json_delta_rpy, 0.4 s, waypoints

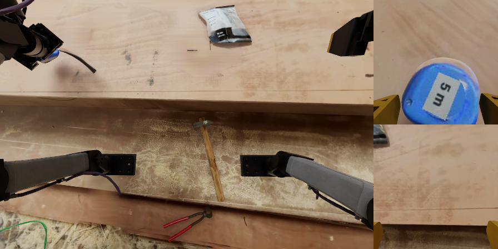R 278 -358 348, 47 -1 -88, 0 -100 1, 93. L 364 460 225, 42 56 -71, 78 -62 -2, 68. Camera 59 -3 616, 17 1 -98, 1 -100 -1

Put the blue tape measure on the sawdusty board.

{"right": {"position": {"x": 0.0, "y": 0.1, "z": 0.2}}, "left": {"position": {"x": -126.5, "y": 96.4, "z": -27.4}, "rotation": {"roll": -1.5, "pitch": -0.4, "yaw": -3.0}, "grip": 0.28}}
